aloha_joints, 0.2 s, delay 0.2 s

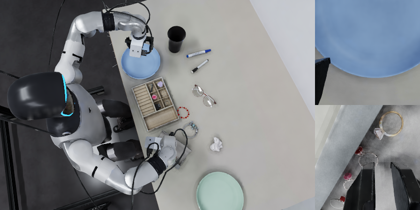R joints -74 -56 87 22 -12 -42 62, 293 -173 22, 0 0 -100, 38 93 -1, 14. L joints -94 77 -100 22 -16 -20 -81, 290 268 113, -1 1 -100, -91 41 1, 83. Camera 241 -213 913, 7 25 -97, 97 -26 0
[-1.642, 1.345, -1.750, 0.392, -0.273, -0.344, -1.417, 1.00, -1.283, -0.973, 1.527, 0.392, -0.216, -0.728, 1.074, 0.16]

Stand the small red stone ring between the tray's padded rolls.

[-1.642, 1.345, -1.750, 0.392, -0.273, -0.344, -1.417, 1.00, -1.266, -0.957, 1.534, 0.407, -0.243, -0.728, 1.052, 0.16]
